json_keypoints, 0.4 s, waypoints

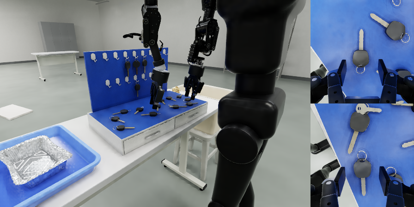R 265 -112 120, 9 19 -98, 90 -43 0, 54. L 319 106 121, 13 18 -98, 83 -57 1, 55. Camera -186 624 410, 64 -67 -36, -72 -69 0
{"right": {"points": [254.3, -134.5, 237.4, 231.2, -96.2, 120.0, 298.5, -128.1, 119.9]}, "left": {"points": [303.7, 85.2, 237.7, 350.4, 85.2, 120.9, 288.3, 127.7, 120.3]}}

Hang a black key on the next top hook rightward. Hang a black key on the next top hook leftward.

{"right": {"points": [254.6, -134.3, 204.6, 230.3, -96.7, 87.1, 298.5, -128.4, 86.9]}, "left": {"points": [300.5, 83.1, 203.4, 346.3, 83.6, 86.2, 284.4, 127.5, 86.8]}}
